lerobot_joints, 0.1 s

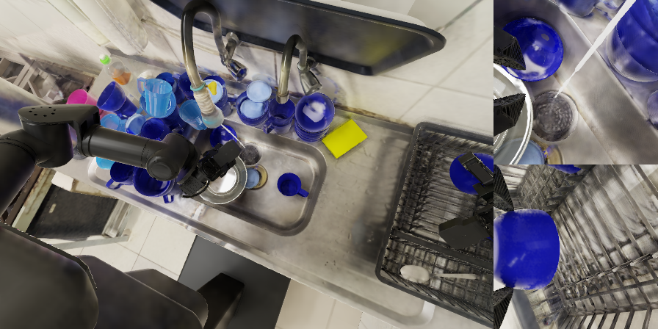R joints -5 -63 0 -84 86 -41 27, 515 -569 235, 63 -16 -76, 42 89 17, 88. L joints -54 37 -99 -107 90 31 71, 381 105 83, 56 8 -82, -45 -81 -39, 32. Camera 217 -174 866, 18 24 -95, 37 -92 -16
{"right_j1.pos": -5.5, "right_j2.pos": -62.9, "right_j3.pos": 0.2, "right_j4.pos": -84.4, "right_j5.pos": 86.3, "right_j6.pos": -41.3, "right_j7.pos": 27.1, "right_grip.pos": 93, "left_j1.pos": -53.6, "left_j2.pos": 37.2, "left_j3.pos": -98.8, "left_j4.pos": -107.3, "left_j5.pos": 90.0, "left_j6.pos": 31.3, "left_j7.pos": 71.2, "left_grip.pos": 34}

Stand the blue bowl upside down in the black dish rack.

{"right_j1.pos": -9.5, "right_j2.pos": -61.4, "right_j3.pos": 3.8, "right_j4.pos": -82.9, "right_j5.pos": 88.6, "right_j6.pos": -42.0, "right_j7.pos": 28.4, "right_grip.pos": 78, "left_j1.pos": -53.6, "left_j2.pos": 36.4, "left_j3.pos": -99.4, "left_j4.pos": -105.5, "left_j5.pos": 88.9, "left_j6.pos": 31.6, "left_j7.pos": 70.4, "left_grip.pos": 34}
